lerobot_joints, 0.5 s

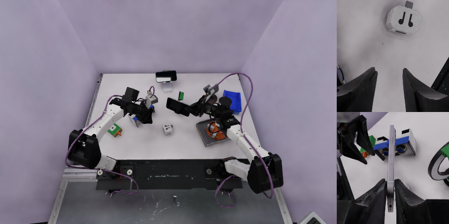R joints 14 65 39 15 -45 21, 287 -100 240, 51 85 -12, 73 -50 -47, 10. L joints -21 83 64 -41 34 23, 268 111 147, 18 -66 -73, -82 -50 25, 34. Camera -173 11 951, 52 -1 -85, -1 -100 0
{"right_j1.pos": 14.2, "right_j2.pos": 64.6, "right_j3.pos": 39.0, "right_j4.pos": 15.1, "right_j5.pos": -45.4, "right_j6.pos": 20.9, "right_grip.pos": 11, "left_j1.pos": -21.1, "left_j2.pos": 83.3, "left_j3.pos": 63.9, "left_j4.pos": -41.3, "left_j5.pos": 34.0, "left_j6.pos": 22.6, "left_grip.pos": 39}

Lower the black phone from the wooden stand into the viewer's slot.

{"right_j1.pos": 21.6, "right_j2.pos": 74.9, "right_j3.pos": 32.0, "right_j4.pos": 29.7, "right_j5.pos": -54.3, "right_j6.pos": 16.4, "right_grip.pos": 0, "left_j1.pos": -20.0, "left_j2.pos": 89.0, "left_j3.pos": 70.1, "left_j4.pos": -49.6, "left_j5.pos": 45.5, "left_j6.pos": 44.1, "left_grip.pos": 44}
